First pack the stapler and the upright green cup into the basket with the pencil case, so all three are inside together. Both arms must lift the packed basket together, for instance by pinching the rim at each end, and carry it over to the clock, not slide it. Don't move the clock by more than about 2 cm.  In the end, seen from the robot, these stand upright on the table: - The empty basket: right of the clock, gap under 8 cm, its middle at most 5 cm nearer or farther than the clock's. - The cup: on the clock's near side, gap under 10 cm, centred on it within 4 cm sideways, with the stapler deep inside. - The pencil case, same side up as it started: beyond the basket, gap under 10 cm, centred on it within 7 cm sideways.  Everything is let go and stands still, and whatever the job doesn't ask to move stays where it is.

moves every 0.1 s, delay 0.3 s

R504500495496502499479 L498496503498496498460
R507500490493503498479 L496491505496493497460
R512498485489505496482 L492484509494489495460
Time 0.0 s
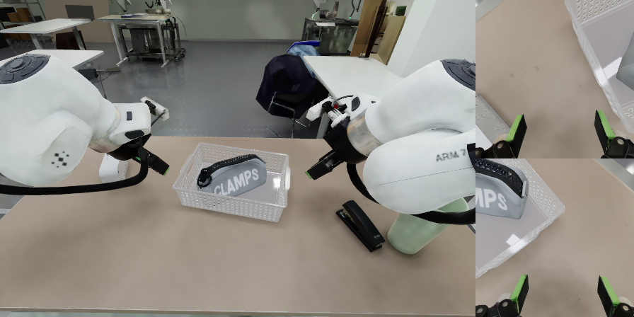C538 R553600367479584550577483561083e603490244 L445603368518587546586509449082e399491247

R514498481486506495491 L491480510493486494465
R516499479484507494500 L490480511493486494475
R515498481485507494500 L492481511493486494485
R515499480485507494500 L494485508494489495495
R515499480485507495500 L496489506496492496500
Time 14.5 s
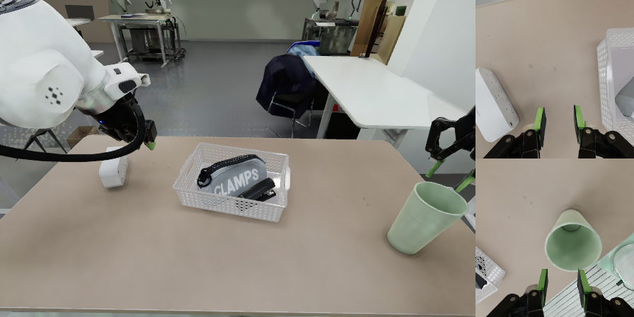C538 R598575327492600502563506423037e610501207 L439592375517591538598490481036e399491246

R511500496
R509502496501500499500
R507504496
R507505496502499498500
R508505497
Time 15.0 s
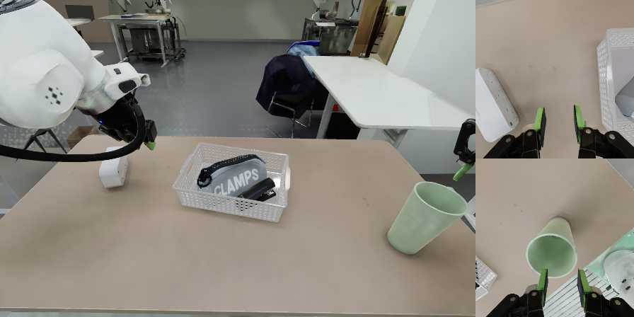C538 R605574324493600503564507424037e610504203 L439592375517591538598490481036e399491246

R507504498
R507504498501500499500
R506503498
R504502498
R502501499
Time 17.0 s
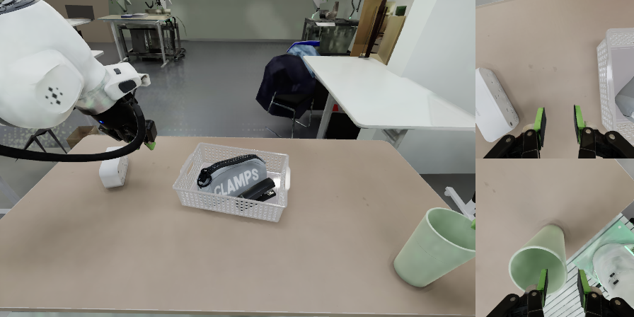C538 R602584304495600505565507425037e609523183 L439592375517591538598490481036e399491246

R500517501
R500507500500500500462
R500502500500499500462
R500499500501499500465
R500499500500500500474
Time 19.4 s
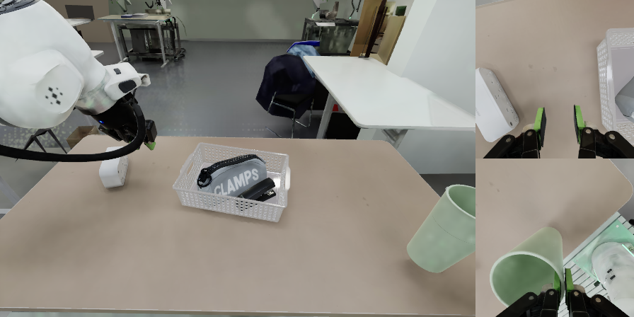C538 R602577304496600506566507425004e608523182 L439592375517591538598490481036e399491246

R499499501
R499499501
R499499501
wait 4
R488498508
R477496515
R469494521
R471494521499499500496
R472494520
R483496512
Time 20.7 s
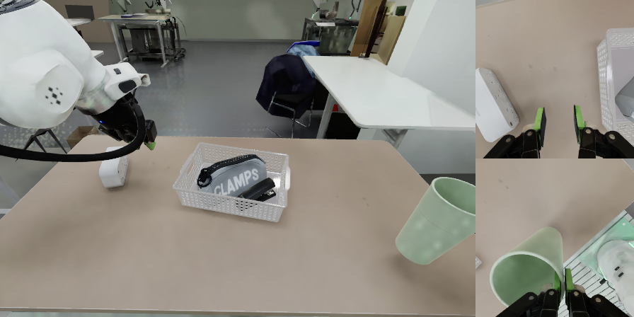C538 R594575309495600506566507425004e609519186 L439592375517591538598490481036e399491246

R482496512500499500496
R477495515
R469495521500498500496
R481497514
R484496513
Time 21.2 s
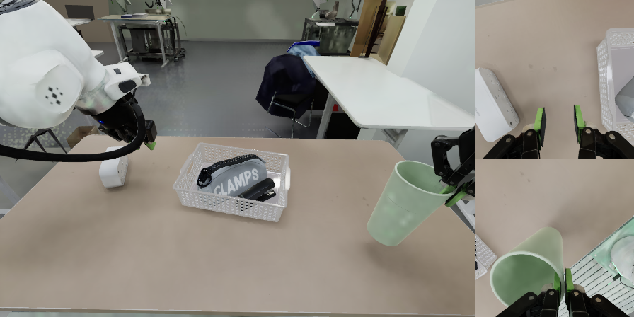C538 R582573317495600506567508426004e609509196 L439592375517591538598490481036e399491246

R478494514
R469494520500499499496
R481497514
R483496513
R479494515501499501496
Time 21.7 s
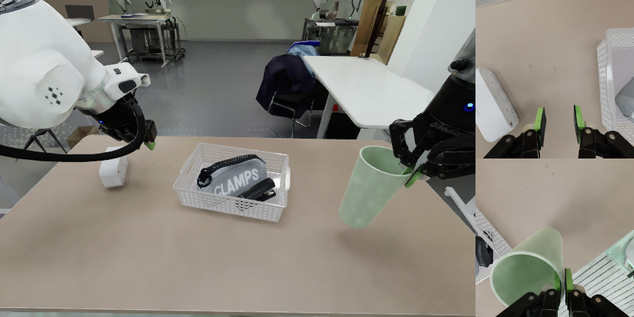C538 R569571326495600505569507428004e607501206 L439592375517591538598490481036e399491246

R469494521
R482497515
R484496513
R479494515500499500496
R469494521
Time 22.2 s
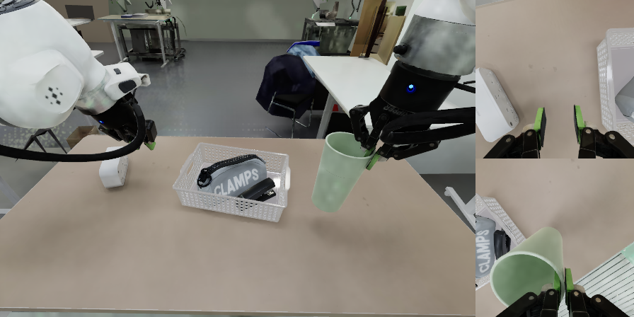C538 R557569334495600505570507429004e604495219 L439592375517591538598490481036e399491246

R481498515
R485496513500499499496
R481493515
R470493521
R482497516
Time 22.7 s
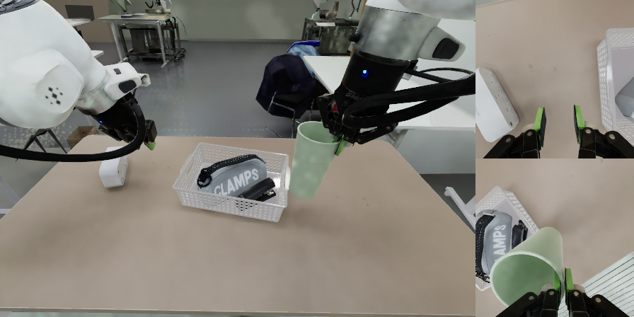C538 R547567341494600505571508430004e600492231 L439592375517591538598490481036e399491246

R485496514500499500496
R480493515
R471494521500498499496
R483498516
R485495514
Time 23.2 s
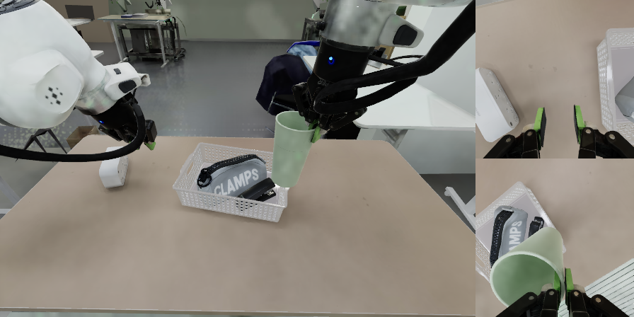C538 R534564348494600505572508431004e597490241 L439592375517591538598490481036e399491246

R480492515
R471493521500499499496
R483498516
R486495514
R480492514501499499496
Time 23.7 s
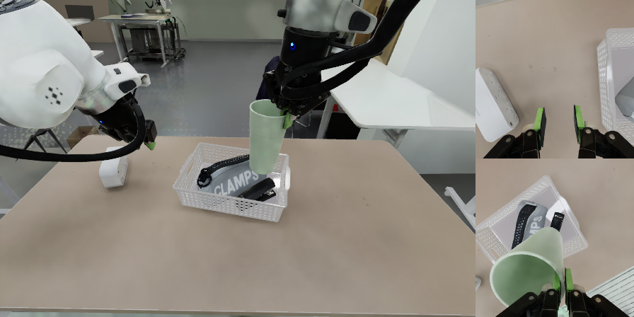C538 R520562357494600505573507432004e594491255 L439592375517591538598490481036e399491246

R471493520
R483498516
R485496515
R479494515500499500496
R470495521
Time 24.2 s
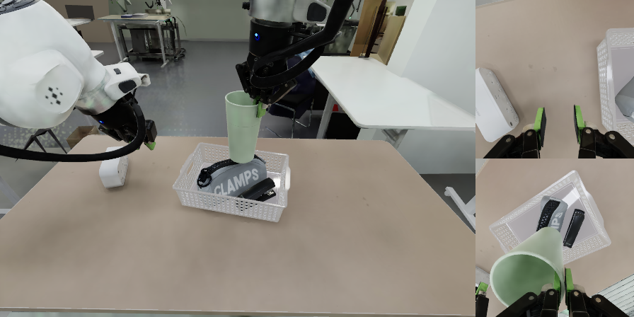C538 R509561366494600504574507433004e589494270 L439592375517591538598490481036e399491246

R484499517
R485500515500499499496
R480501514
R470506521500498499496
R484505516
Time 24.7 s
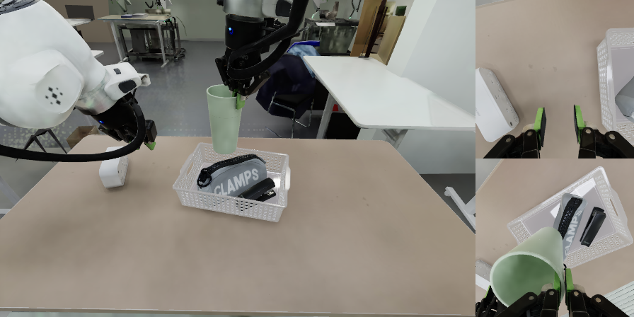C538 R499559373494600504575508434004e583501283 L439592375517591538598490481036e399491246

R494513509
R499522504501499499496
R494534506
R497537506
R501531503501499500496
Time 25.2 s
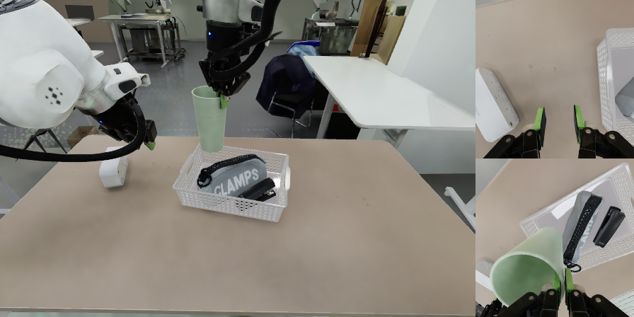C538 R490566378494600503576507436004e578507291 L439592375517591538598490481036e399491246

R504526501
R503519501
R504515501
R503512501
R503512501
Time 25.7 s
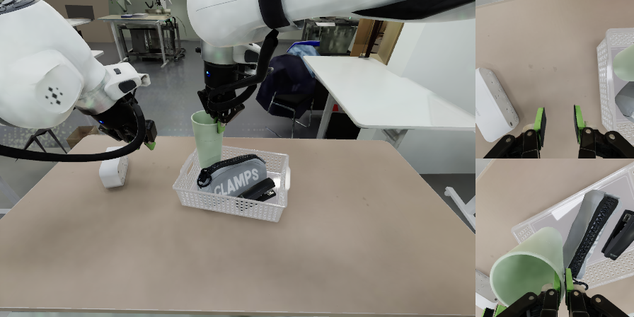C538 R488583379494600504577507437004e578508293 L439592375517591538598490481036e399491246

R503509502
R502505502
R502504502
R503505502
R503508502
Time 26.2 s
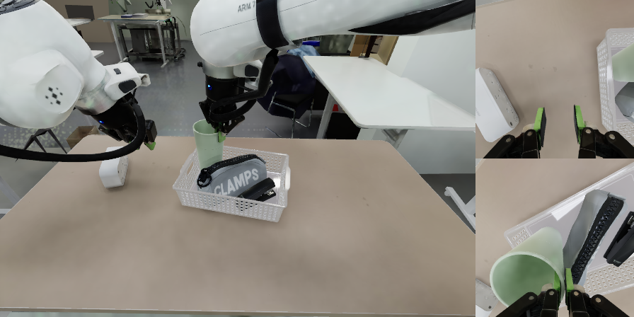C538 R488588379494600504577507437004e578508293 L439592375517591538598490481036e399491246

R502508502
R502504502
R502500502501500499526
R503499502501500499526
R502499501500500499524
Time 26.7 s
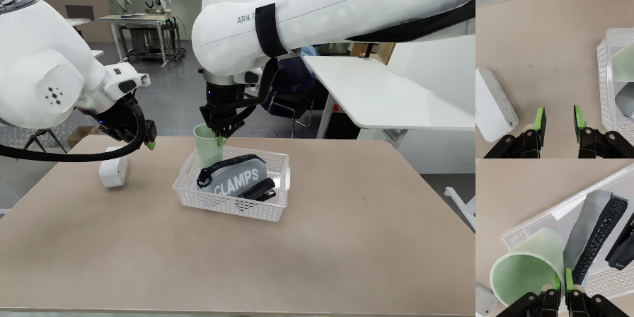C538 R488591379494600504577507437004e578509294 L439592375517591538598490481036e399491246

R503499501500500500515
R503500501500500500506
hold
hold
hold
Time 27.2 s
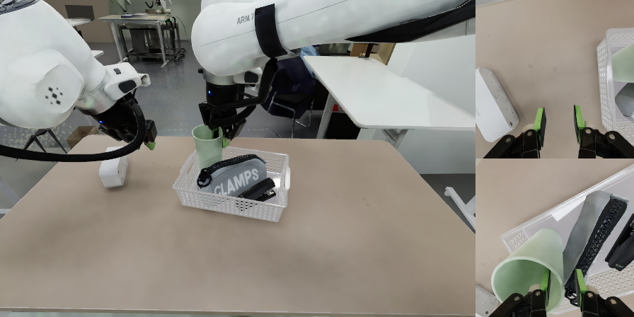C538 R489591380494600504577507437030e578509293 L439592375517591538598490481036e399491246

hold
hold
hold
hold
hold
